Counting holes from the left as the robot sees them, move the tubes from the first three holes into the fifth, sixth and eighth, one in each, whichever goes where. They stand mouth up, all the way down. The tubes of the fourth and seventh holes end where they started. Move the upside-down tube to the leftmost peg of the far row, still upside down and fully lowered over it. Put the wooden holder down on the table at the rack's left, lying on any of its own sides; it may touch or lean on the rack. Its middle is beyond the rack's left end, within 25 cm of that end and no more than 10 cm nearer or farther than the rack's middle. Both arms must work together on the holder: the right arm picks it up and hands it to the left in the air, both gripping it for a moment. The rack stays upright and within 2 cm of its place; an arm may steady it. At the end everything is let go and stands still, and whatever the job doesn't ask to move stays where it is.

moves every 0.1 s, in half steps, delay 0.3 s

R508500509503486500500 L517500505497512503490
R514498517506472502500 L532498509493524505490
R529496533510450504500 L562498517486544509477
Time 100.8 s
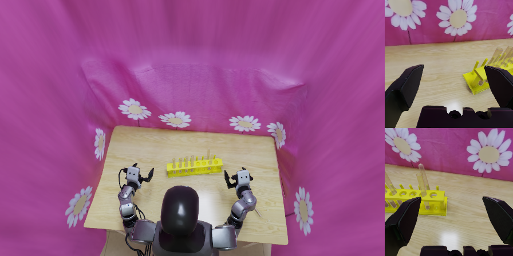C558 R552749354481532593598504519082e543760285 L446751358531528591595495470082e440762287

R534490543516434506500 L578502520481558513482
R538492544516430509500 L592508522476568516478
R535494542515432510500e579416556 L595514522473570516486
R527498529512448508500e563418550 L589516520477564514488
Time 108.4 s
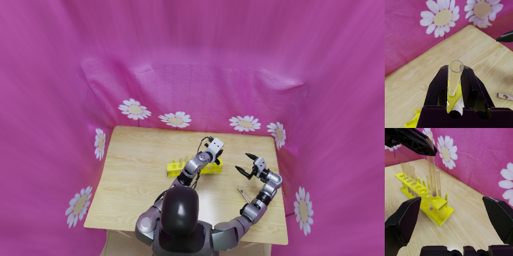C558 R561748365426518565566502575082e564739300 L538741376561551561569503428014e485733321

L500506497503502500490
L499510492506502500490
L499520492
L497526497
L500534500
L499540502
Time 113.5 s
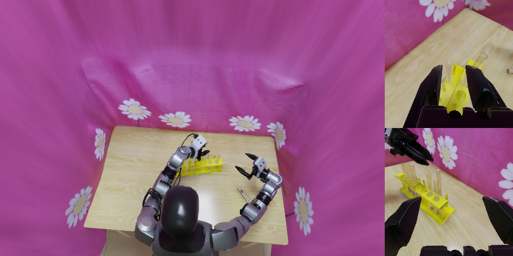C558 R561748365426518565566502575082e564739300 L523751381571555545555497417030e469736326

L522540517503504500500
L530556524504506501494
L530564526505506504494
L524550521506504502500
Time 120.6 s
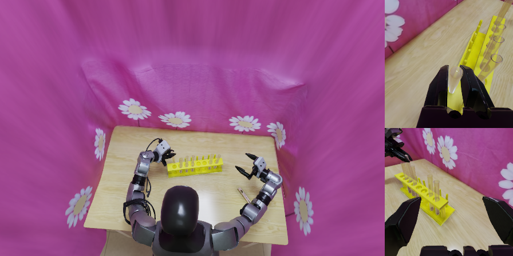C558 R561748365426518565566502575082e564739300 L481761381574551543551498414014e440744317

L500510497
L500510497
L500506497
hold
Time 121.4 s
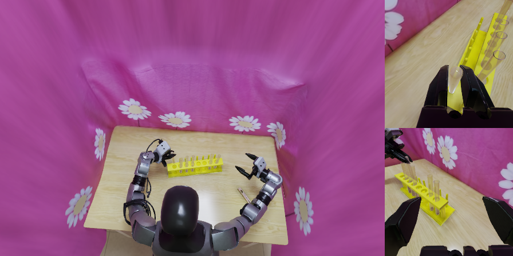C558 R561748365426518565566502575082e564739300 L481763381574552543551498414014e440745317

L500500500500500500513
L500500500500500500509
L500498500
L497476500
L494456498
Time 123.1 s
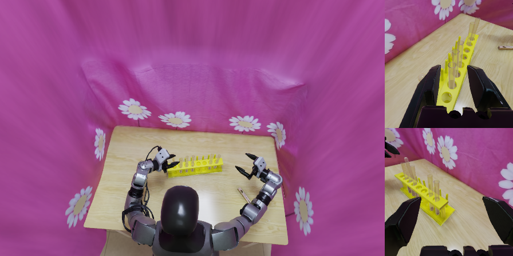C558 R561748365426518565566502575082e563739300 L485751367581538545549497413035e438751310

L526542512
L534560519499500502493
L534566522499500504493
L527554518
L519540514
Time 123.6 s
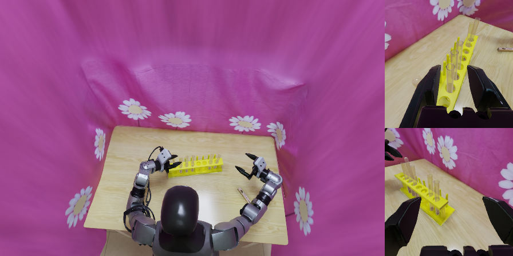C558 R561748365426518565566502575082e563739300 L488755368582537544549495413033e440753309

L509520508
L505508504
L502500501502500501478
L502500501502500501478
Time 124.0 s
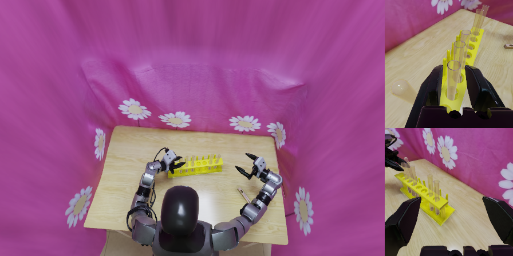C558 R561748365426518565566502575082e563739300 L493763371582538544549494413028e443755309

L502500501502500501489
L503500500502500501493
L503500500500500500493
L501500498500500500493
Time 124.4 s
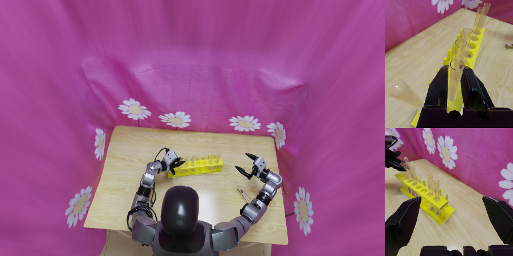C558 R561748365426518565566502575082e563739300 L493764371581538544549495413014e444755309

hold
hold
hold
hold
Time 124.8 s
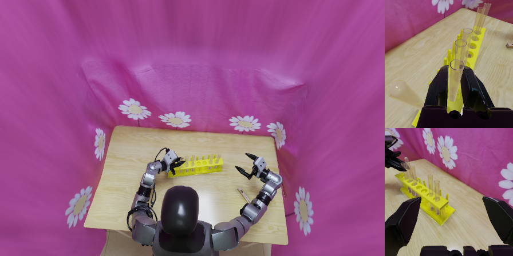C558 R561748365426518565566502575082e563739300 L493764372581538544549495413014e444755309

L496490499
L493478496
L493454499
L497432503
L502418504
L502418504
L502418504
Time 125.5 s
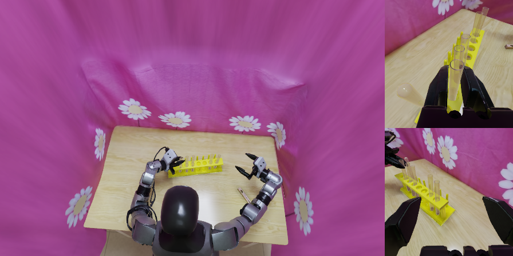C558 R561748365426518565566502575082e563739300 L493759371581539544549496413014e443753311

L499420504
L498410499500524494490
L498400490502550491490
L499390489504570490490
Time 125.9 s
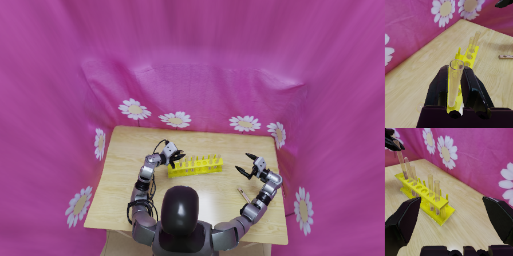C558 R561748365426518565566502575082e563739300 L494744373581538544549497413014e444745318

L506384484502578489490
L549416498498556490490
L592456514494528495490
L628498521491504498490
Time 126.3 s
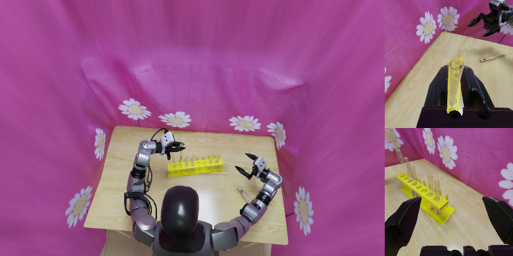C558 R561748365426518565566502575082e563739300 L495723371593533518520499402014e444730326

L630508531493486499490
L593548528494468500490
L551578524497454500490
L515592510500448500490
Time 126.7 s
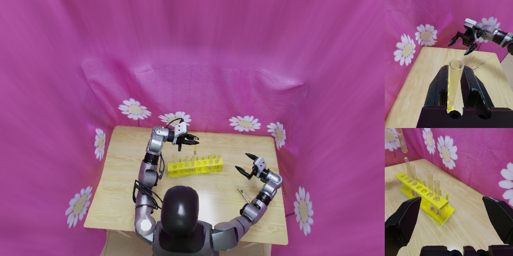C558 R561748365426518565566502575082e563739300 L510714371596529498499497400014e457716331

L511578499504452498490
L503556500507460498490e494578471
L500540503506468500490e498556475
L502514501506482500490
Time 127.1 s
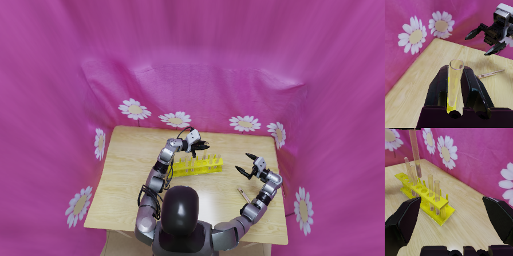C558 R561748365426518565566502575082e563739300 L523733375592532523527492404014e462732328

L502502501503492500490
L499494502
hold
L499496502
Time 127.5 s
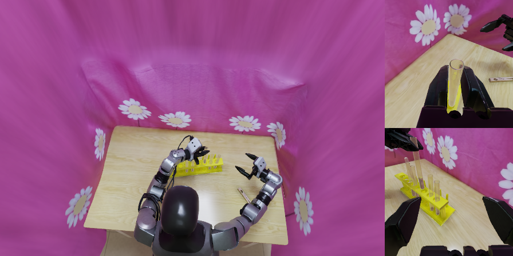C558 R561748365426518565566502575082e563739300 L523741375586532539543494410014e462742324

hold
hold
hold
hold
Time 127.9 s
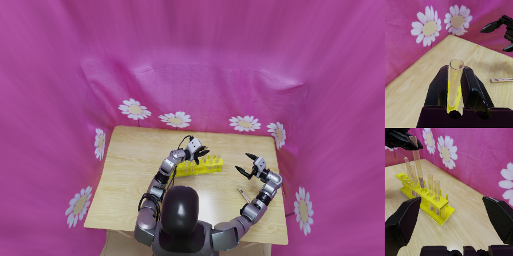C558 R561748365426518565566502575082e563739300 L523741375586531540544495410014e461743324

hold
L499502502503500497490
L496506502
L497516500503498497490
L498524499
L501530498503494500490
L503530500504490501490
L503540500503478503490
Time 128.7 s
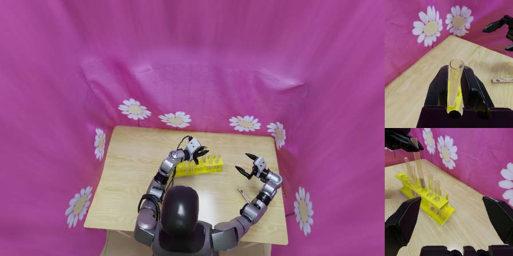C558 R561748365426518565566502575082e563739300 L522742376586530541544495410014e461744323

L501546498503470503490
L500552500503464503490
L497552503502462504490
L499548502503466503490
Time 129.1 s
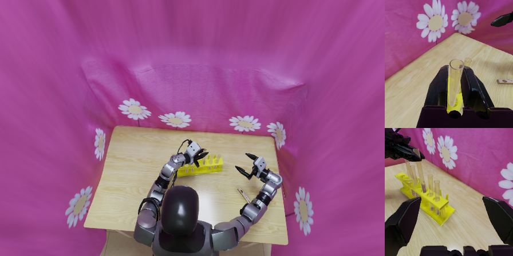C558 R561748365426518565566502575082e563739300 L522749376582530549553495415014e462749319

L499544502505472504490
L501534498505484504490
L504526498503494503490
L503518497
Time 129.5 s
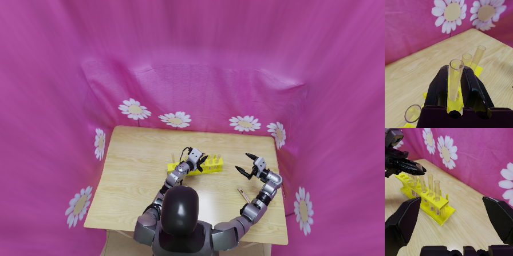C558 R561748365426518565566502575082e563739300 L521759376569532565570495429014e466756312

L504512495
L504506495
L502506494
L504506493
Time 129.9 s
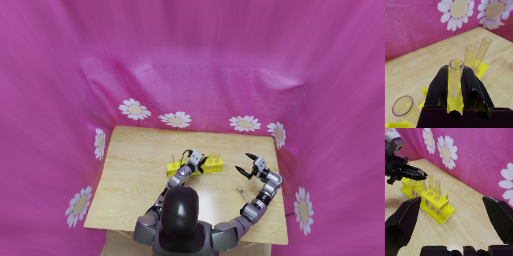C558 R561748365426518565566502575082e563739300 L521762376565531569573496432014e467757309

L504506493
L504502495
L505500497
hold
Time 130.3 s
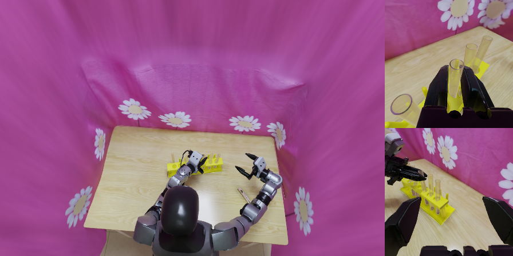C558 R561748365426518565566502575082e563739300 L521763376565531569574496432014e467758309

hold
hold
hold
hold
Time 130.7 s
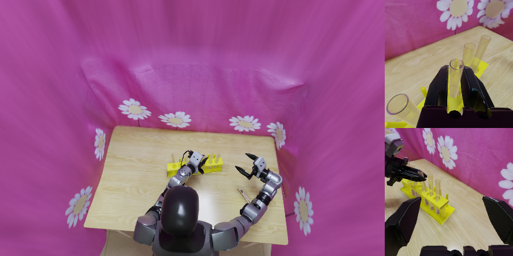C558 R561748365426518565566502575082e563739300 L521763376565531569573497432014e467758309

L500500500500500500514
L500500500500500500506
L500498500
hold
L496476499
L494452498
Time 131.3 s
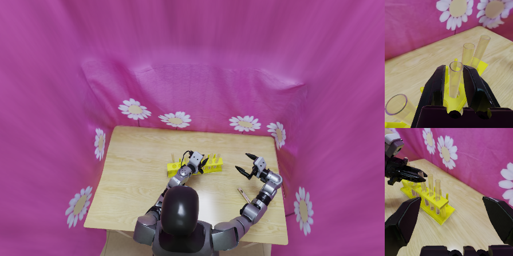C558 R561748365426518565566502575082e563739300 L522763376566531569573497432021e467758309

L486422488497508500500
L480408477494516500500
L441432470492526501506
L403466471487532502506
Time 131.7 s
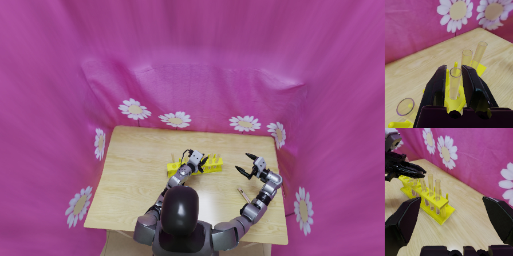C558 R561748365426518565566502575082e563739300 L521757376565531569573498432019e466756311

L384498475486534501511
L389512475487534497508
L415512482491528495507
L438504489495520493500
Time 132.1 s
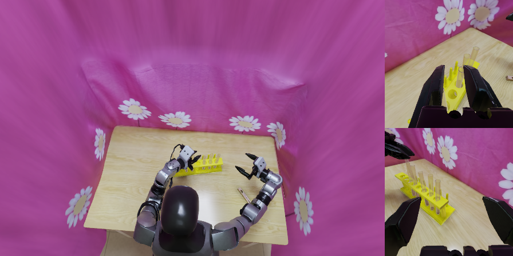C558 R561748365426518565566502575082e563739300 L508748372573536558563497422026e457752316

L470496495498512493500
L484494500498504496500
L493492502
L492492503
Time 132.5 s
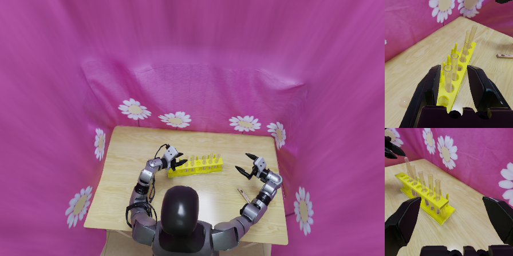C558 R561748365426518565566502575082e563739300 L494751369581539544551492414035e442750314

L492492503
L492494503
L495494503
L496496502
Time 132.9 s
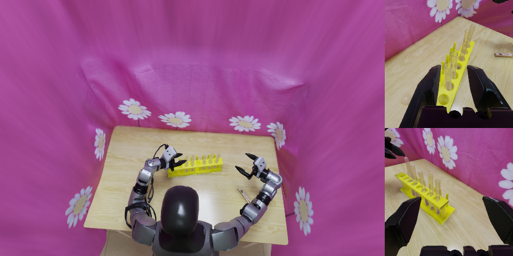C558 R561748365426518565566502575082e563739300 L493751369582538543549492413035e441750314

hold
hold
hold
hold
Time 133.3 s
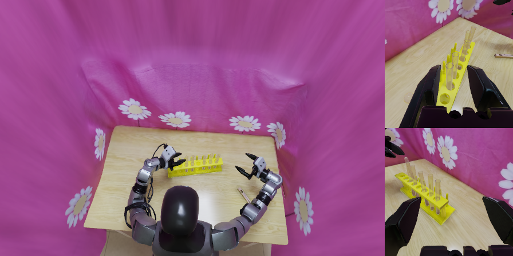C558 R561748365426518565566502575082e563739300 L493750369582537543550491414035e441749314

L512520508
L525540514
L535558520503500500493
L536566523502500501493
L527552518503500503495
L519540511
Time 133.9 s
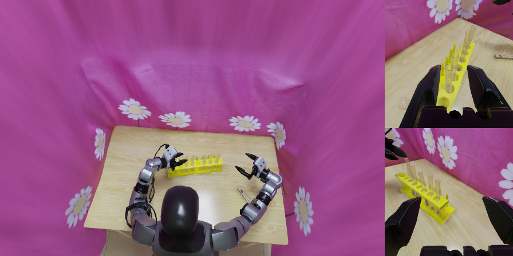C558 R561748365426518565566502575082e563739300 L495752370583536542549490413035e442750314

L510520506
L506512502
L503508500502500501479
L504504498502500501479
